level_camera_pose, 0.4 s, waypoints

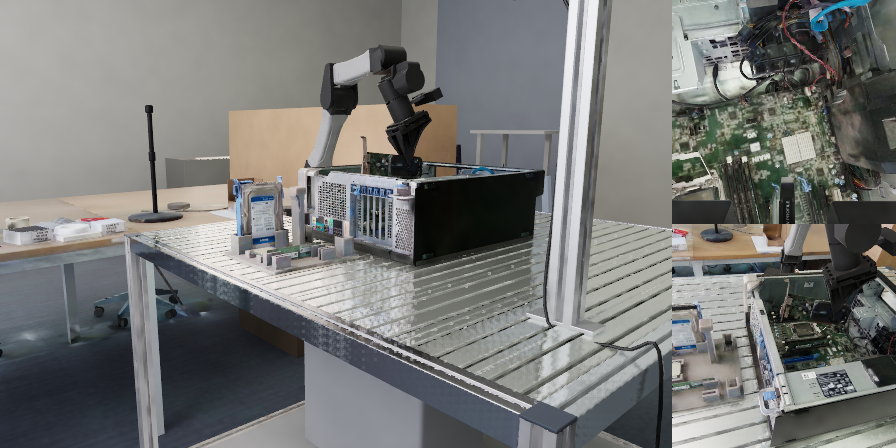R 174 81 1324, 44 90 7, 41 -13 -90, 12. Camera 283, 0 18 98, 100 0 0
R544520581544590507541487410012

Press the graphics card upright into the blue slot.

R542537577537591517561490421000
